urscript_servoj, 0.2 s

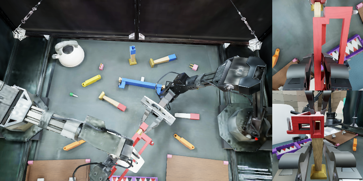R joints -25 29 36 101 86 25, -46 -43 130, -82 58 1, 58 82 0, 19. L joints -16 22 -18 -1 85 109, -131 19 172, 0 -1 -100, -59 -81 0, 14. Camera -184 -12 924, 35 0 -94, 4 -100 1
servoj([-0.4402, 0.5070, 0.6209, 1.7615, 1.5080, 0.4326]) # right
rq_move(181) # right
servoj([-0.2853, 0.3901, -0.3069, -0.0131, 1.4816, 1.9010]) # left
rq_move(200) # left

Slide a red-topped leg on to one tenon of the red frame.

servoj([-0.4394, 0.5045, 0.6036, 1.7623, 1.5035, 0.4531]) # right
rq_move(255) # right
rq_move(255) # left
